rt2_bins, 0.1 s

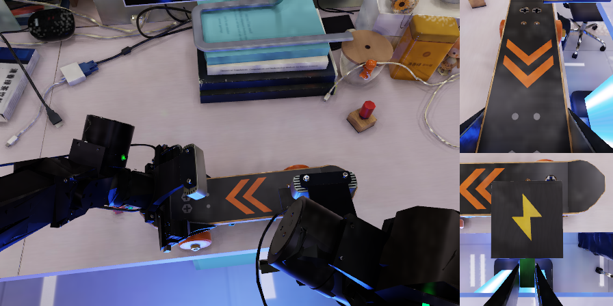R 189 -109 126, 42 0 -91, 0 -100 0, 14. L 294 34 69, 0 -81 -58, -100 -1 1, 80. Camera 77 17 605, 49 -5 -87, -11 -99 0

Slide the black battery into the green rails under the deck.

0 117 135 123 127 128 130 255 128 128 128 128 128 128 142
